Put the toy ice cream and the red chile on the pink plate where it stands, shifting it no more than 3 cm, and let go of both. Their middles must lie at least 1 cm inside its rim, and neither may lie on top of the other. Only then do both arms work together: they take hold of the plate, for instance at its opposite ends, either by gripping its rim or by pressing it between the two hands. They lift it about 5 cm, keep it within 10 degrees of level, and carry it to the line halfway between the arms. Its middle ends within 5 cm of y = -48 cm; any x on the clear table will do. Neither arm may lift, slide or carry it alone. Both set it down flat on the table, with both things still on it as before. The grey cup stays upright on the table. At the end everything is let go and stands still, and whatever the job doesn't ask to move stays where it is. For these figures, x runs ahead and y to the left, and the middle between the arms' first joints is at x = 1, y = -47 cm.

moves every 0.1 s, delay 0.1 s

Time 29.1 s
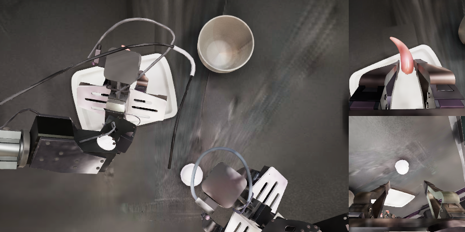C589 R518652215460591511438482424069 L480663271509580559402498518020

R492506490505512497500 L471492469501487499490
R493506492505511498500 L479501475500487498490
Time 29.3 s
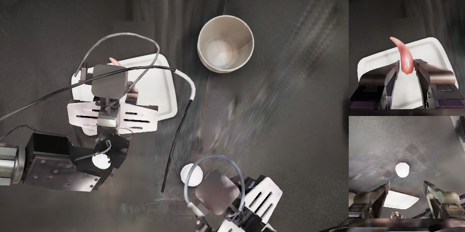C589 R517655214464592517431487429069 L475663266505579561400498510020

R494506494506510498500 L486509484500488498490
R495503494505509499500 L490515490501490499490
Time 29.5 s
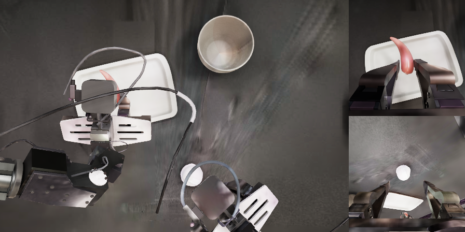C589 R516659213470592524425492434069 L471665261500579561400499500020

R495500496504508500500 L493513492501492500490
R496500496504508500500 L496508495501494499490
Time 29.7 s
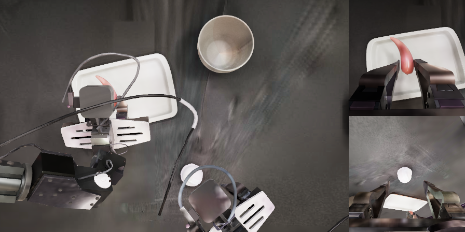C589 R516661212472592528422495437069 L470668260496579561400499496020

R496500497505507501500 L499505497500496499490
R497499497505506501500 L502502499500497498490
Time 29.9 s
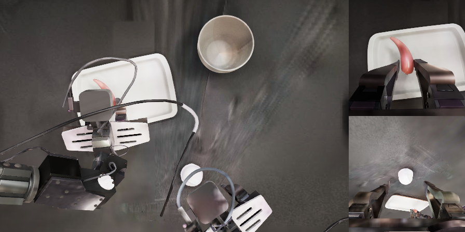C589 R516663213475592532419498442069 L469671259494579561400498492020

R497497496504505502500 L503501499500498498490
R497497497503506502500 L503500500500498498490
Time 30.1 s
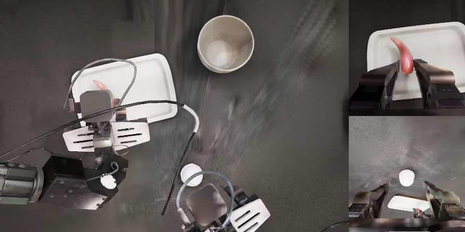C589 R516665212477591536417501445069 L468673259493579561400498491020

R497497497503505502500 L502498500
R497496497503505502500 L502496500500499497490
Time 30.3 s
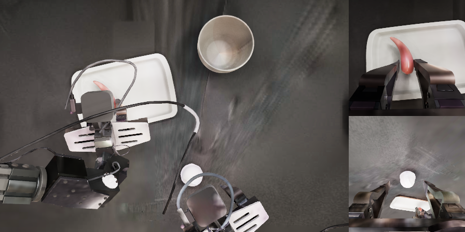C589 R516666212479590538415502448069 L468674259492579561401497490020

R496493497502503502500 L502495501500499497490
R496490496501502503500 L501495502
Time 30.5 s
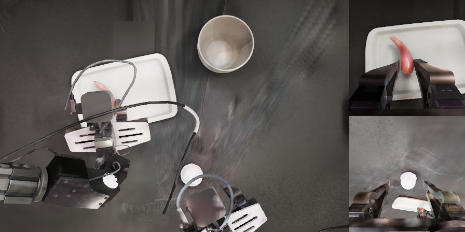C589 R516668213481589541413504450069 L469674259492579561401498490020

R496489496500501503500 L502494501
R497488496500500503500 L501493501
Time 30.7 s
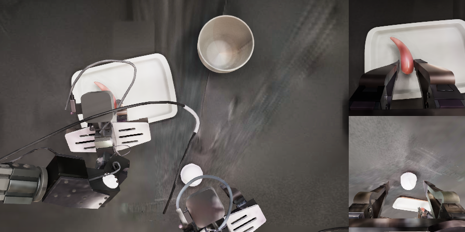C589 R516668213481589542413505451069 L469674258493579561401499490020

R497488497500500503500 L501494501
R497488497499500503500 L501494502
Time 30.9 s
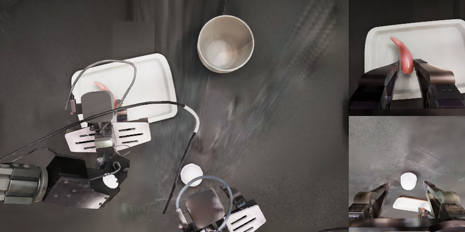C589 R516668212482589542413505451069 L469674258493579561401499490020

R497488496499499503500 L502493502
R497488497500500503500 L501493502
R497488497499500503500 L501494502
R497488497500500503500 L501493502
R497488497499500503500 L501494502
R497488496499499503500 L501494501
R497488496499499503500 L501494502
R497488497499500503500 L501493502
R496494504500500503500 L499498503
R495499510500500503500 L497502505
R491505519 L496504505
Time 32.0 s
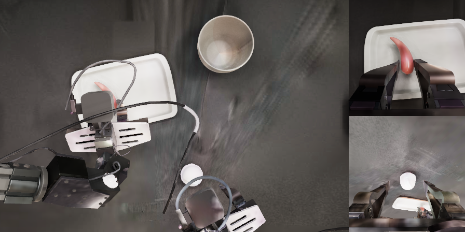C589 R515668212481589541413504451069 L469675258493579561401499490020

R487508527 L498504504
R488509526 L499501503501499499520
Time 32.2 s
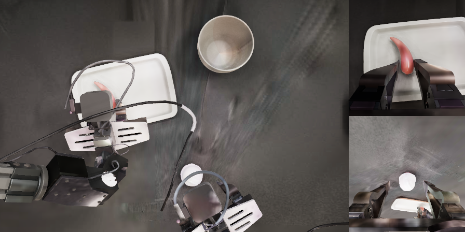C589 R514671215480589541413503451069 L468677259493579561401499490020

R490508521 L500498503501499499520
R492506514 L500496503500500499516
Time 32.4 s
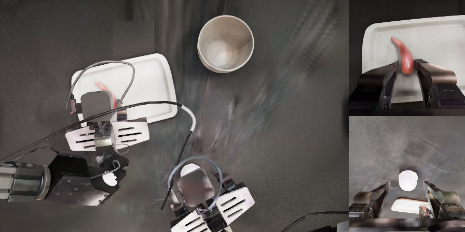C589 R512674219480589541412503452069 L468678259493579561401499490029

R494505510 L500494503
R496500506500499501460 L500488502498500498500
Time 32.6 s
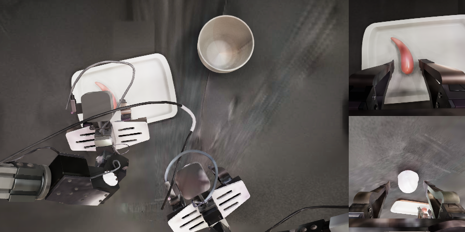C589 R511676221480589541412503452069 L468678259493579561401499490038

R498496504500499502460 L501481502497499498500
R499494503500499502460 L500472502491500496500
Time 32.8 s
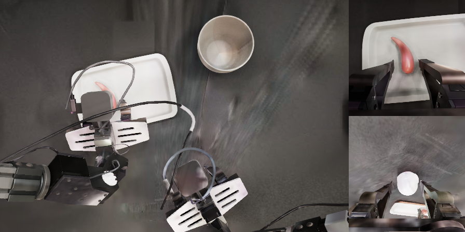C589 R510678222480589541413503451049 L468677258493580560400499490038

R499493503500500501460 L497466504487499494500
R499493503501500501460 L489469505483499492500
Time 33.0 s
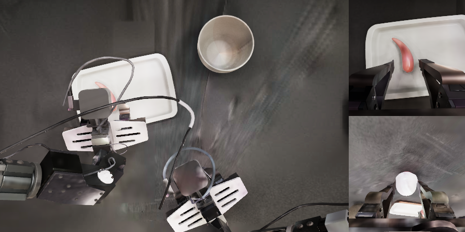C589 R510678222480589541413503451043 L468674258494583555400499491038

R500493503501500501460 L481475507481499492500
R497481501 L471485508480499492500
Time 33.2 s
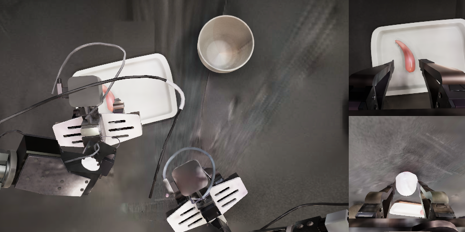C589 R510678222480589541413503451043 L466670259498589546400502491038

R494469501 L464492510480499492500
R491456505500502502490 L463496509482499493500
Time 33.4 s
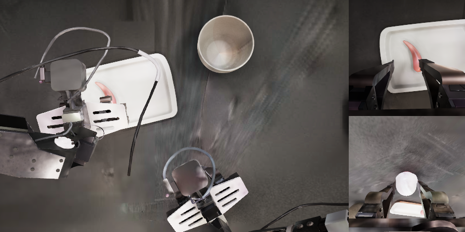C589 R510677222481589542413505451043 L460668260501594534401505491038

R489447511499503504490 L465498508484499494500
R490448513499503504490 L472499507487499495500
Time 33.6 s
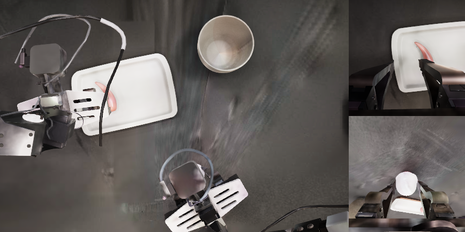C589 R510671223483589542413506451043 L452668261505598521401507490038

R486455522498503505490 L477500506488498495500
R483462529499502504490 L479501505489499496500
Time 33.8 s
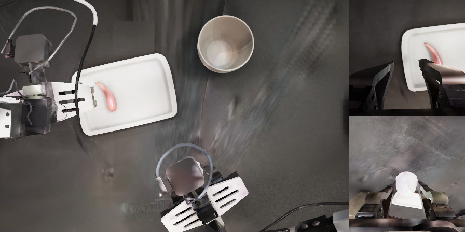C589 R509667225483589543412506452043 L449668262507599516401509490038

R481465536499502504490 L479502505489499496500
R480473539499503505490 L486504503491499497500
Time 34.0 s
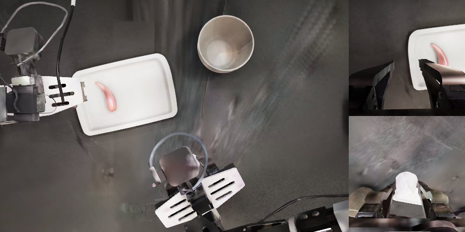C589 R506664230484589542412506453043 L445669263509599509401510490038

R479480539499503505490 L493506502494498497500
R479484539499502505490 L496507501496499498500
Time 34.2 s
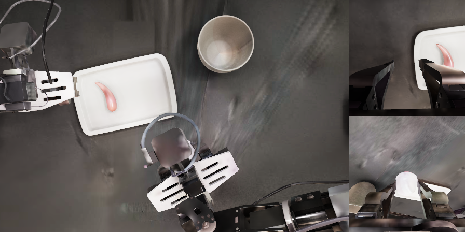C589 R504663237485589542411506454043 L443670263511599504401511488038

R484486526500501504490 L498504501
R485487527500501504490 L498502501
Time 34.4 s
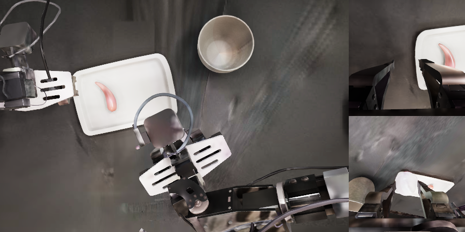C589 R501662244484589542411505456043 L443671263512599501401512488038

R482486529500501503490 L498501502
R479485537500501504490 L498500501
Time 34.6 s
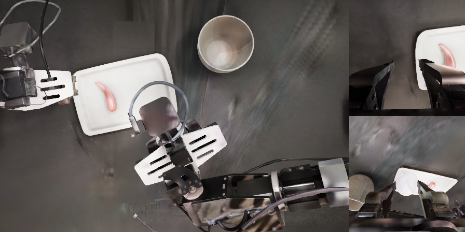C589 R499662247484589542411505456043 L443671263512599501401512488038

R484485529500502504490 L498500502
R484485529500502504490 L499499502
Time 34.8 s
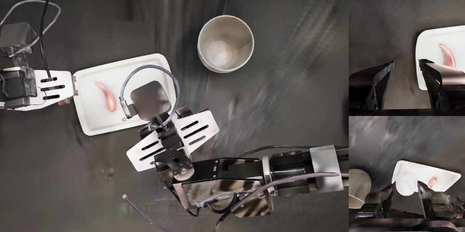C589 R496662254484589542410505457043 L443671263512599501401512488038

R482484529500501503490 L499499502
R479483535501501503490 L500499502
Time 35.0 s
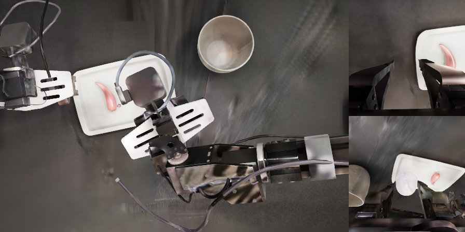C589 R494662258484590542410504457043 L443671263512599501401512488038

R484484529501502504490 L500499502
R488492522501502504490 L501498502
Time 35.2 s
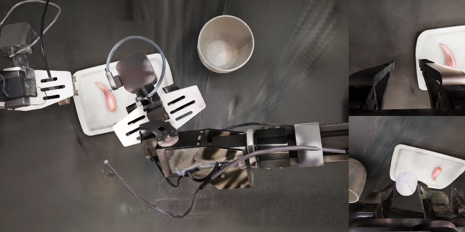C589 R491662263485590542409505458043 L443671263512599501401512488038

R489498516501501503490 L501498502
R488500515501500503490 L501498502
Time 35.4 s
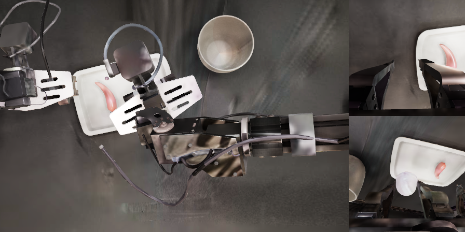C589 R490663267486590542409505459043 L443672263512599501401512488038

R489497514501501503490 L502497502
R490494513501501504490 L502497502
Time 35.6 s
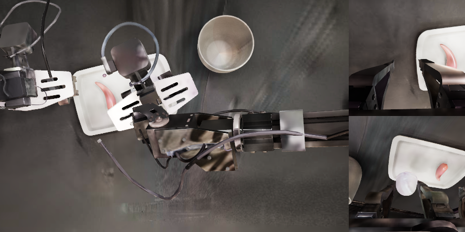C589 R489666268486590542409505459043 L443672263512599501401512488038

R493493508501500504490 L502497503
R495492504501500504490 L502497503
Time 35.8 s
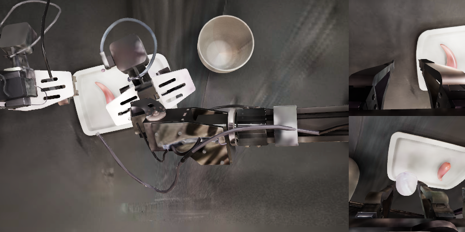C589 R488668270486590542409505460043 L443672263511599501401511488038

R497493503501500503490 L503496503
R499495503 L503496502
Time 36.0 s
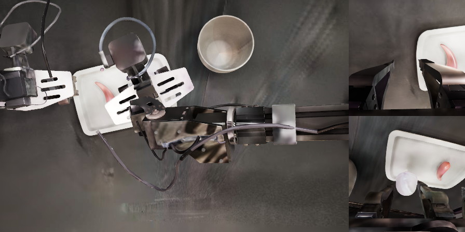C589 R487669270485590542409504459043 L443672263511599501401511488038

R500497503 L504496502
R500496503 L503496502
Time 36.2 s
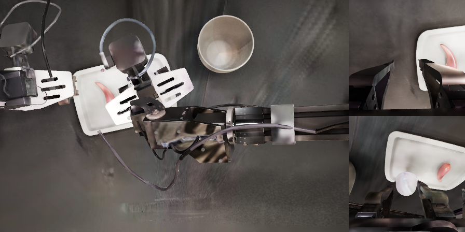C589 R487670270485590542409504459043 L443672263511599501401511488038

R500493503501501503490 L503496503
R500490503 L503496502
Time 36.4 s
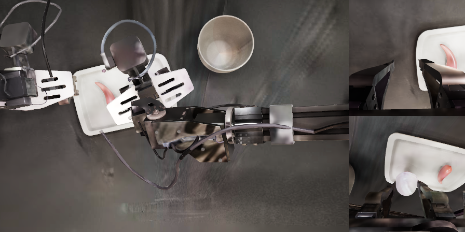C589 R488671270485590542409504459043 L443672263511599501401511488038

R499488503 L503497502
R499487503 L502497503
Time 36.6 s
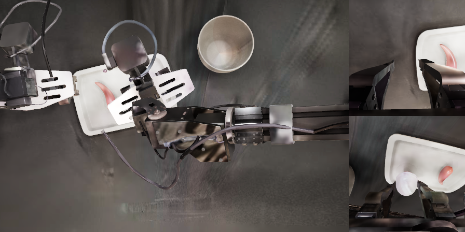C589 R488672270485589542409504459043 L443672263511599501401511488038

R499487503 L503496502
R499487503 L502496502
R499487503 L503496502
R498486503 L503496502
R499486503 L503496503
R499487503 L502497502
R498486503 L503496502
R499487503 L503496502
R499487503 L503496502
R498491503 L503496502
R498496504 L503496502
R498500504 L503496502
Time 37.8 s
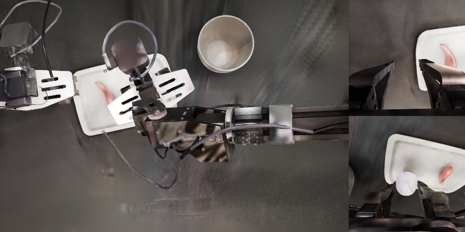C589 R488673270485589542409504459043 L443672263511599501401511488038

R498501505 L503496502
R498499504 L503496502
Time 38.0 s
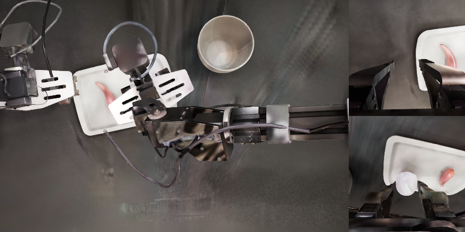C589 R487675271485589542409503459043 L443672263511599501401511488038

R498497504 L503496502
R498494504501501502527 L503496502
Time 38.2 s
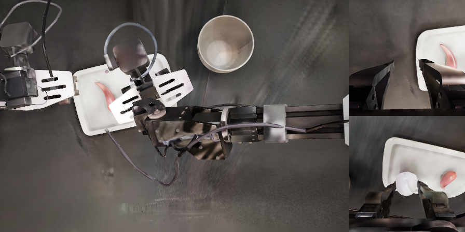C589 R487677271485589542409503459043 L443672263511599501401511488038

R499491503501501502527 L503496502
R500491503501501502522 L503496502
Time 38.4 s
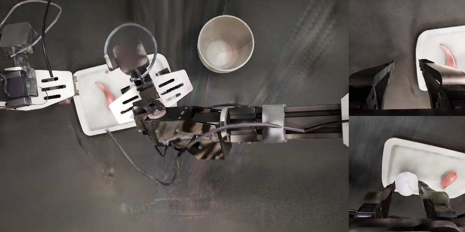C589 R487678271485589542409504459063 L443672263511599501401511488038

R498488503501501502506 L503496503
R495475503499502503500 L503496502
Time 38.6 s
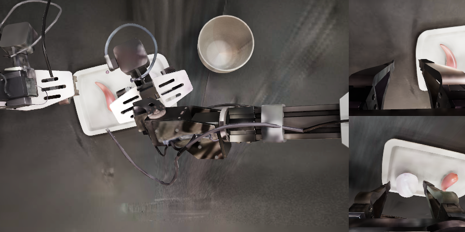C589 R488678271485589542409504459067 L443672263511599501401511488038

R493461503498503503500 L503496502
R500453498494507505500 L503496502
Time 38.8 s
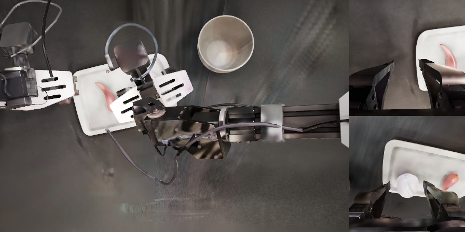C589 R488677271486590541408504460067 L443672263511599501401511488038

R510448494491510506500 L503496502
R521457487490511507483 L503496502
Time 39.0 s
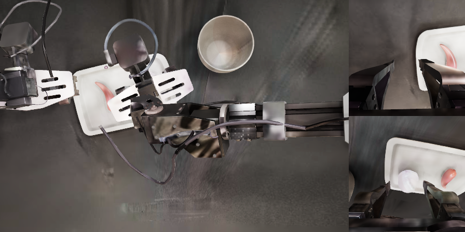C589 R489673270488592538407503464067 L443672263511599501401511488038

R529470482491511507483 L503496502
R530480481492510506489 L503496502
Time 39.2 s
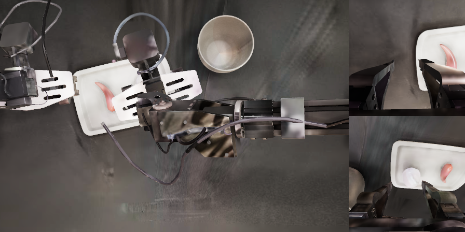C589 R493669268489594533404499470057 L443672263511599501401511488038

R522491483492509506487 L514496504
R515501485492508505488 L523496506
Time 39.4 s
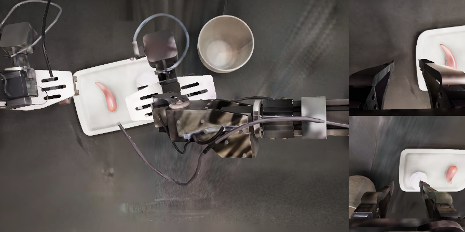C589 R499669265490595529403496477049 L443672263511599501401511488038

R507499490494505505493 L520496506
R502499496497503504500 L515500505
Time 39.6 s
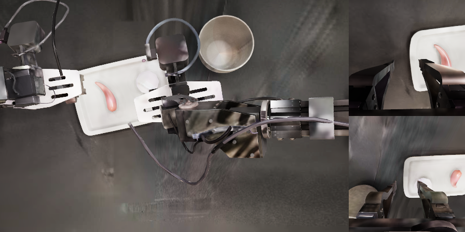C589 R501672262490596525402495482041 L446672264511599501401511488038

R500499500499502504500 L511503505
R500499502500501504500 L510504504
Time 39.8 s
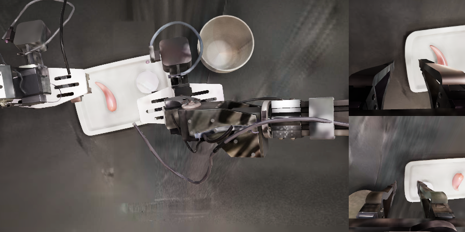C589 R502674261489597523402493483041 L448673264511599501401511488038

R499499502 L507504504
R498498504 L504505503
